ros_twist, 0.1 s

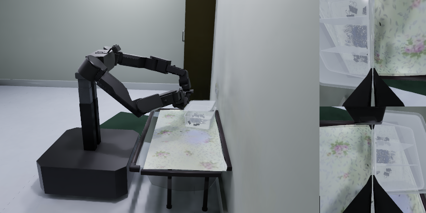R 531 134 128, 26 56 -78, 97 -19 18, 2. L 563 290 120, 20 -8 -98, -96 19 -22, 2. Camera 598 -1754 828, -12 93 -34, 99 12 0

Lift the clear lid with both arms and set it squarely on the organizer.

right_twist: {linear: {x: -0.002, y: -0.006, z: -0.040}, angular: {x: 0.04, y: 0.05, z: -0.01}}
right_gripper: {position: 0.000}
left_twist: {linear: {x: -0.006, y: 0.011, z: -0.038}, angular: {x: 0.02, y: 0.11, z: 0.02}}
left_gripper: {position: 0.000}
